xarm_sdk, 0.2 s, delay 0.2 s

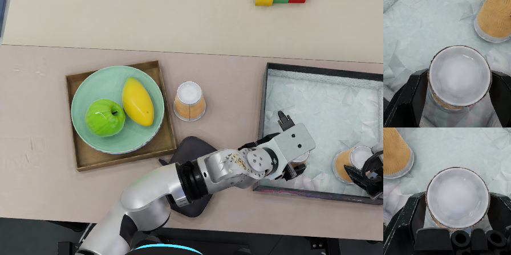R 294 -333 69, 58 43 -69, 59 -81 -1, 56. L 302 -206 71, 37 -63 -68, -86 -51 0, 55. Camera 76 -23 911, 30 2 -95, 6 -100 0
right.set_servo_cartesian([293.5, -333.2, 69.4, -179.0, -46.1, 35.3])
right.set_gripper_position(578)
left.set_servo_cartesian([301.7, -206.4, 70.5, 179.9, -46.8, -59.4])
left.set_gripper_position(575)

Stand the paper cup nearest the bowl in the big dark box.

right.set_servo_cartesian([293.8, -332.8, 68.9, -179.0, -46.1, 35.3])
right.set_gripper_position(748)
left.set_servo_cartesian([302.3, -206.4, 70.6, 180.1, -46.9, -59.3])
left.set_gripper_position(745)
